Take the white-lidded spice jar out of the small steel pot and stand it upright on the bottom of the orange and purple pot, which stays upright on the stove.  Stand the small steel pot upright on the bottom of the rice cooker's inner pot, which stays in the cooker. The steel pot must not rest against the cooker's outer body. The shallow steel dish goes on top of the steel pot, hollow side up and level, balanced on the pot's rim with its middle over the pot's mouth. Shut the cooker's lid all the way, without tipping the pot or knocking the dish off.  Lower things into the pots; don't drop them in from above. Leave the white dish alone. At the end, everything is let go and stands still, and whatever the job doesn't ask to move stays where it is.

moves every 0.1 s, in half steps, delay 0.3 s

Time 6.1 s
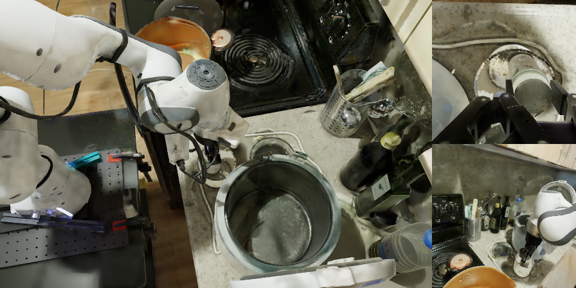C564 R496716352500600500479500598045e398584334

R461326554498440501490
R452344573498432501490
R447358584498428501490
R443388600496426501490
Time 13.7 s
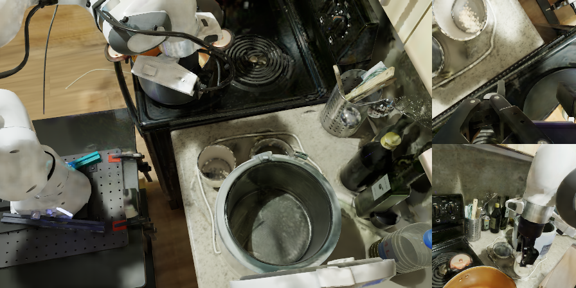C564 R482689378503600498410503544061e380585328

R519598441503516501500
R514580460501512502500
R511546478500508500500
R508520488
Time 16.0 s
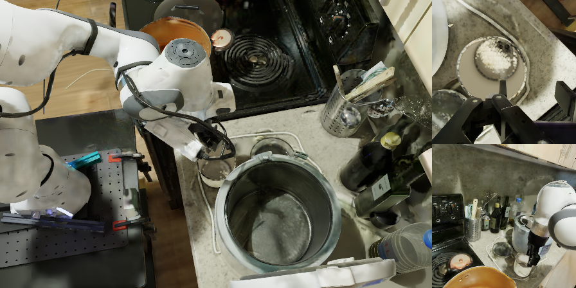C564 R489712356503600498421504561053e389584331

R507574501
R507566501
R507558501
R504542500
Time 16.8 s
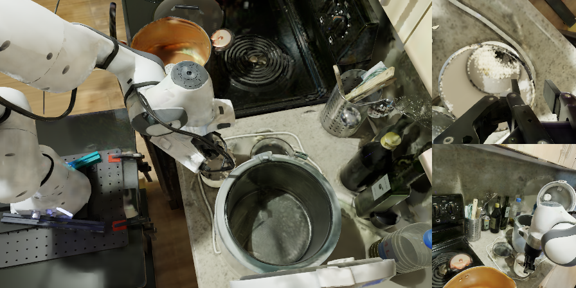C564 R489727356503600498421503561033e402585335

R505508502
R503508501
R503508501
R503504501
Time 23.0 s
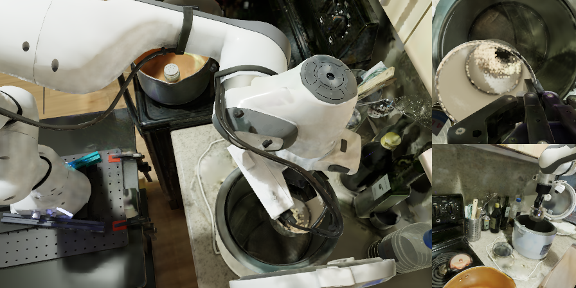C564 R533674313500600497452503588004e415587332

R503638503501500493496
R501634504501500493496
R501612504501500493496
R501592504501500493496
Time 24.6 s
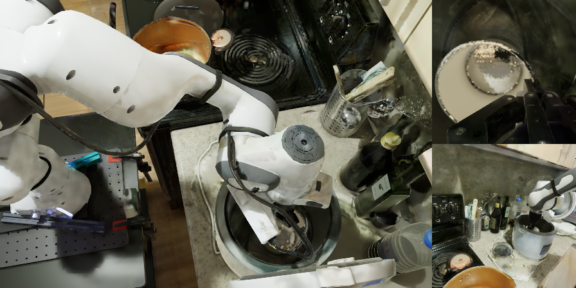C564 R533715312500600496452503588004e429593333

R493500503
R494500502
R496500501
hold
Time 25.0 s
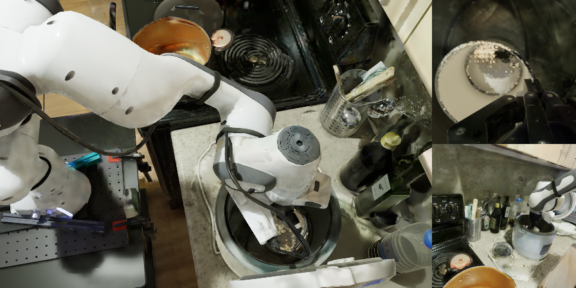C564 R534715312502600496452504588004e429593333

hold
hold
R498500501501500502528
R498500501501500502528
R500500500501500502526
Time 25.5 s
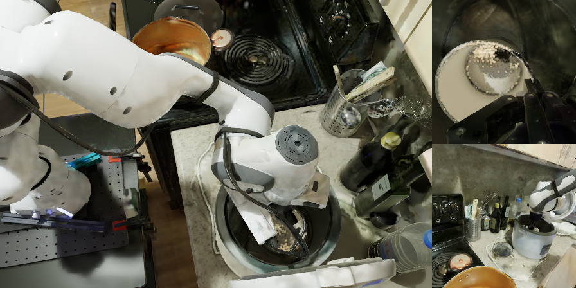C564 R533715312502600497452504588004e428593333

R502496499500500500516
R504470499500500500506
R504444499
R502398499497500499500
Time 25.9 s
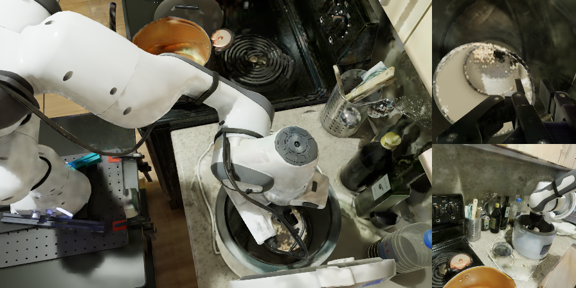C564 R533715312502600497452503588028e428592333

R501360497496502500500
R497336514491504499500
R495326530487506499500
R494366582484510498500
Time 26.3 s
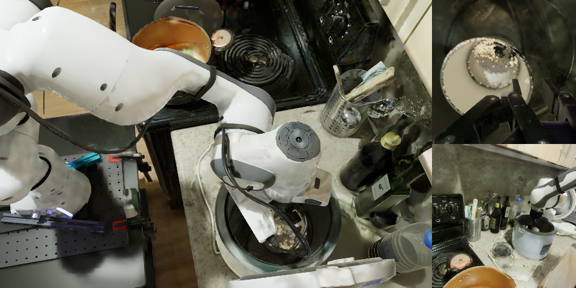C564 R533708313503600498452503588031e425591333

R493408623484510498500
R495456655484512498500
R495486666482512499500
R496514661482512499500
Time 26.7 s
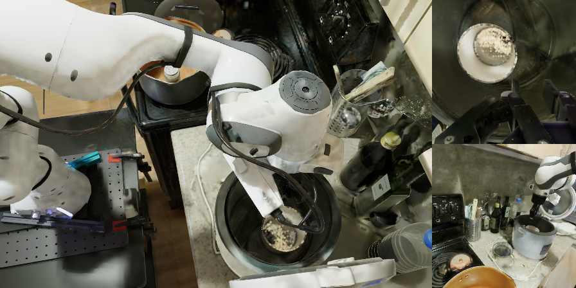C564 R533685320505600495452507588031e415587333

R497532654481512497500
R500568636481512497500
R506598623481514497500
R513634596483514494500
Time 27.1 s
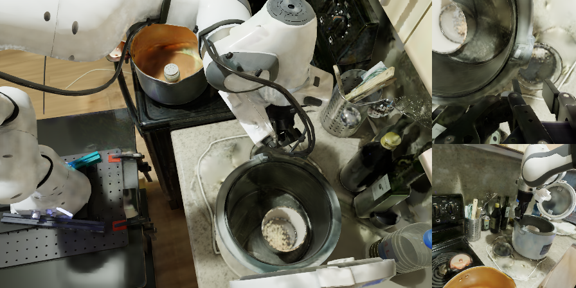C564 R532681348507599490454512588031e412587337

R520658576484512491500
R520660555486510491500
R520654544488510492500
R519618531490508491500
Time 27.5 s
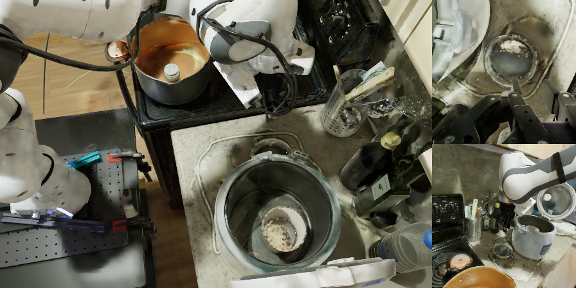C564 R530694368507598483457518589031e418589343

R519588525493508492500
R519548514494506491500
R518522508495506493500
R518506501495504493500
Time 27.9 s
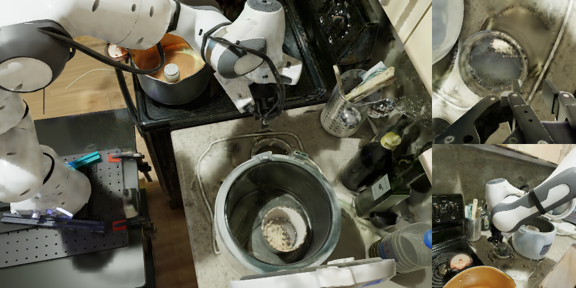C564 R530716375507597478460523589031e428594348

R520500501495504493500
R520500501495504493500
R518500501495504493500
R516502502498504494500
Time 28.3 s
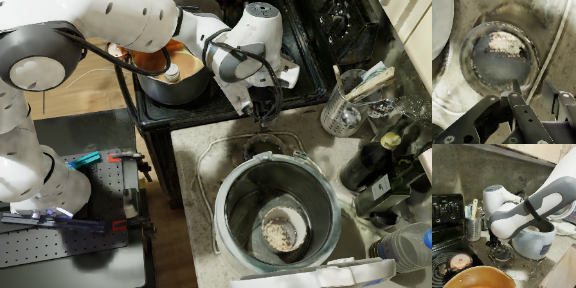C564 R530721376508597478461523589031e431595350

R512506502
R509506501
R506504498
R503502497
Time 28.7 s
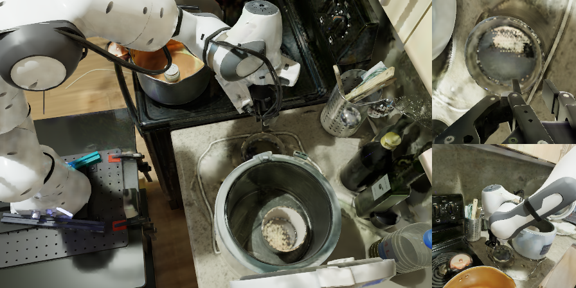C564 R531720376510597476462526589031e431596350

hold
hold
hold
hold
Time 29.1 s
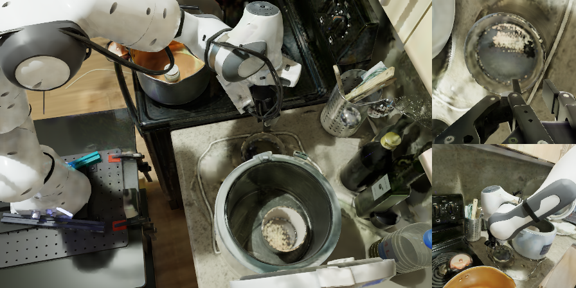C564 R532721376510597476463526589031e432596351

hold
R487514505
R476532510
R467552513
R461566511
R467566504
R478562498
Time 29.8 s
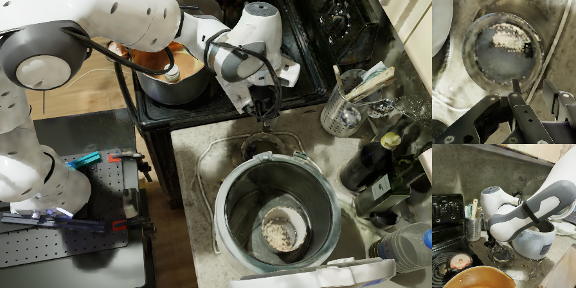C564 R532723377510597476463526589031e433597351

R488554492
R495550487
R497546486
R497542486
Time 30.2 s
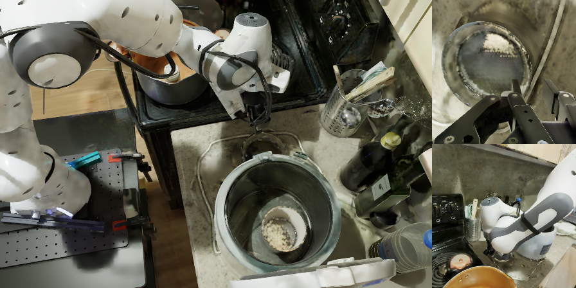C564 R528732379510597476463526589031e435599353

R496530491
R495516493
R495506498
R497502497
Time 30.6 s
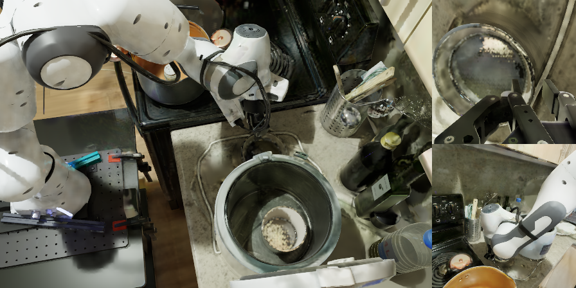C564 R528739377510597476463526589031e438601354

R497500497
R497500497
R495500498
R495500498
R495500498
R497500497
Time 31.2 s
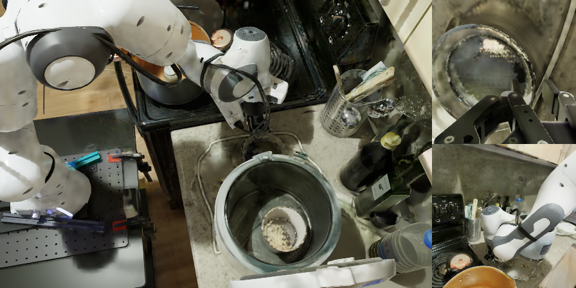C564 R528740377510596476463526589031e439602355

hold
hold
hold
hold
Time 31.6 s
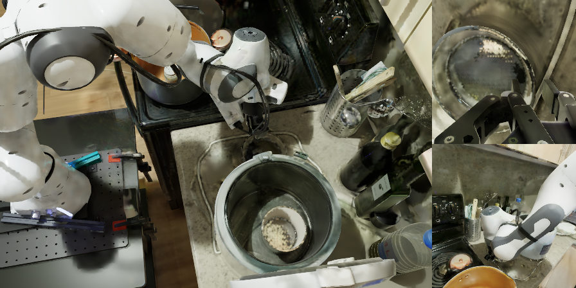C564 R528740376510597476463526589031e439602354

R496498501
R496498501
R497496503500498500468
R499496503500500500468
R498496501500500500472
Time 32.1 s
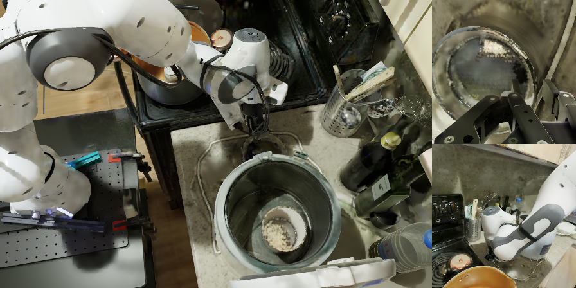C564 R528741376510597476463526589031e439602354

R499498498500500500482
R499498498498500501492
hold
R499474507
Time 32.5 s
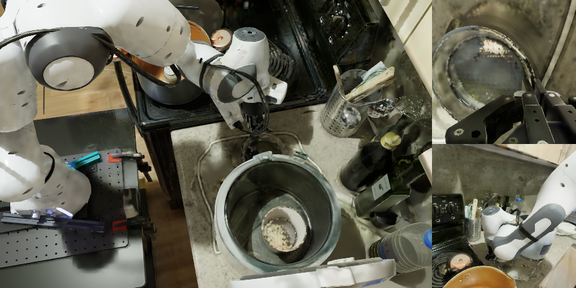C564 R528740376510597476463526589005e439601354

R499448513
R499396520498496501497
R498354522499492503497
R496324523499486503497
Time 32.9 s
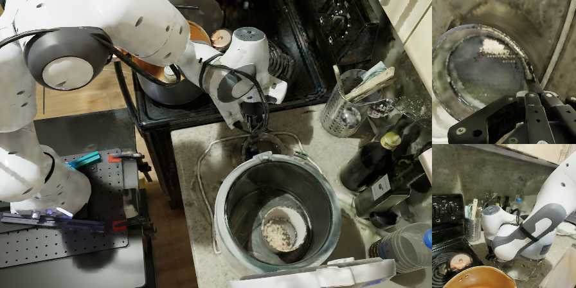C564 R528739377511597476463526589002e437600354

R494310524500482504497
R492308523500480506497
R490314523501480508497
R492320507501478508497
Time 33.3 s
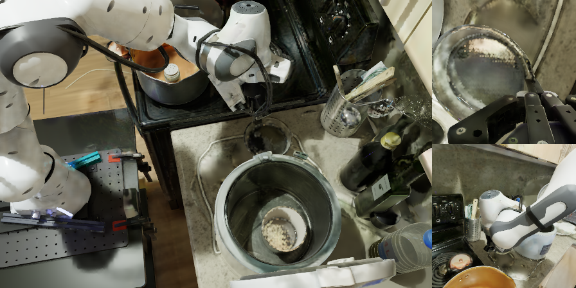C564 R529720380514596476460528587002e429595351

R494326490501476508497
R494366438501474508497
R495404392501472508497
R494458351502474510497
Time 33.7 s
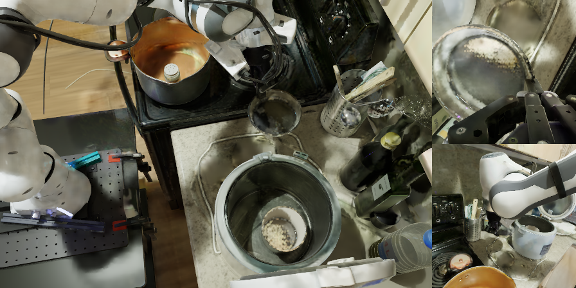C564 R528691382517596476453529583002e416588345

R491498331504476509497
R487520328504476509497
R490528336506474504497
R492528341508474503497
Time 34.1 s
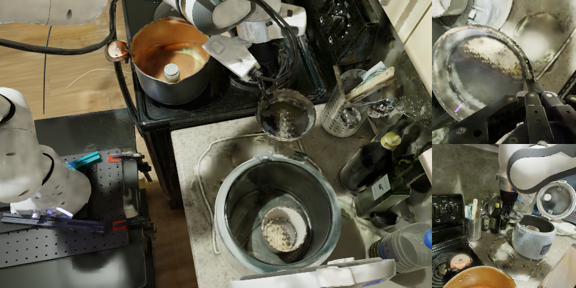C564 R529675365518595477444530577002e407585339

R495524343507474501497
R498520354506476500497
R500516366508478499497
R504512403508482499497
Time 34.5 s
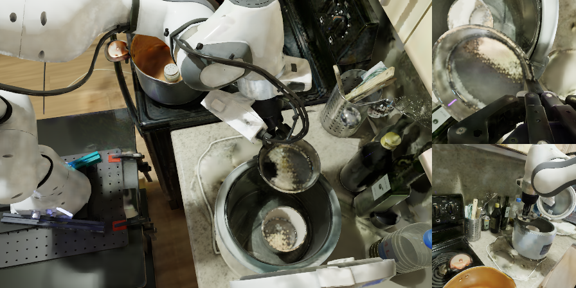C564 R528679336517596477436528571002e402585334

R507508431506484500497
R510504470506488498497
R512500493506490498497
R514500507506492498497
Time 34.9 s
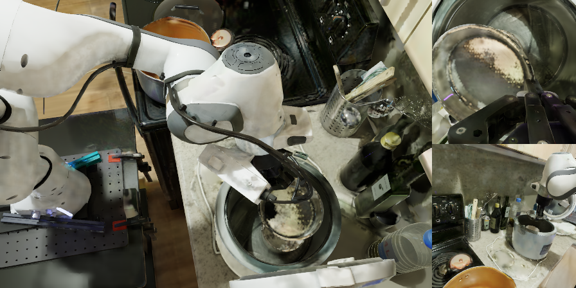C564 R526682314518596479431527567002e400584330

R512498508506492498497
R512498508506494498497
R512498508506494498497
R510498504504496499497
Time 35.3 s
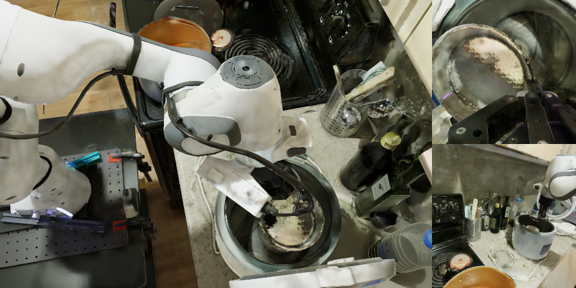C564 R526682311518596480429527565002e399584330

R508498503
R507498501
R505500502
R504498500
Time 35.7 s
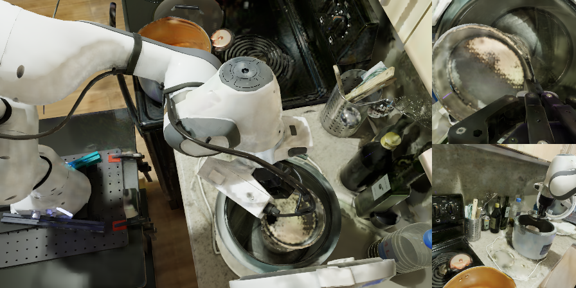C564 R527682311520596482428527564002e399584330

R504498500
R504498499
R504500499
hold
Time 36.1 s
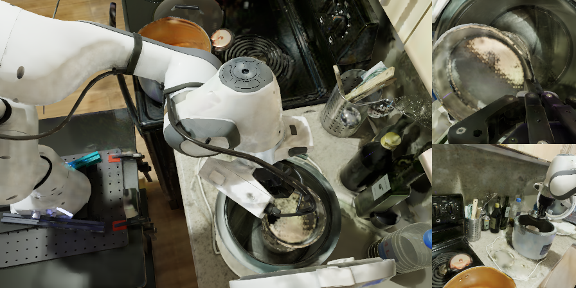C564 R527682312520596483428526564002e399585330

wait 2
R502524499
R502544499
R502574499
R498598501
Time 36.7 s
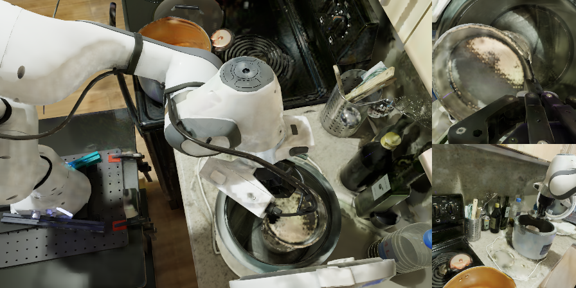C564 R527682312520596483428527564002e400585330

R496602500
R494594500
R494572500
R493552499
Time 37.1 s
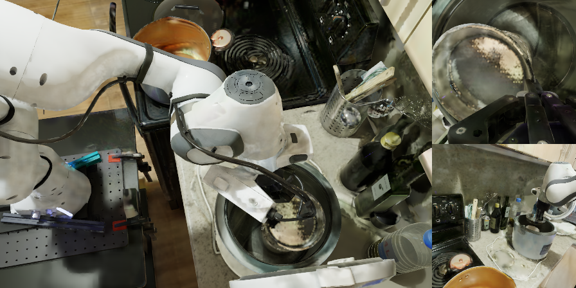C564 R528691312519597483427526563002e405585330

R493538499
R493532499
R493522499
R491514499
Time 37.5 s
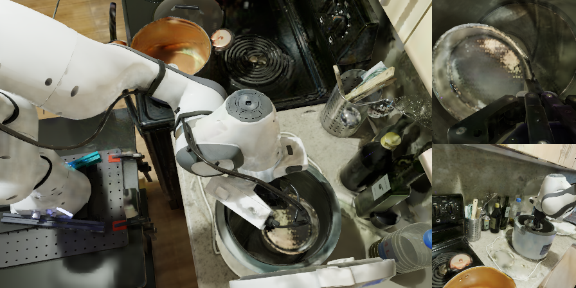C564 R529703312519597483426526562002e411586331

R490506497
R490504497
R490504497
R490504497
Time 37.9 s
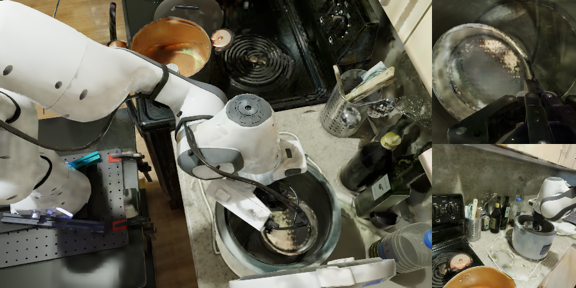C564 R529705312519597483426526562002e413587332

R489502500
R489502500
R488502503
R490500502
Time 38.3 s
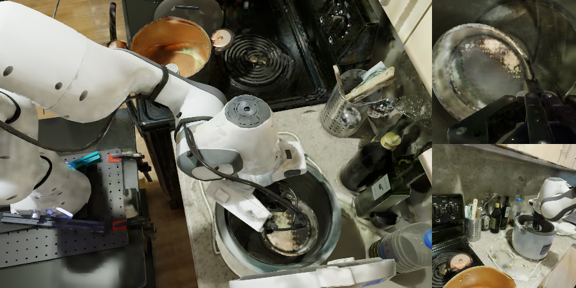C564 R529706311520597483427526564002e413587332

R493500503
R496500501
hold
hold
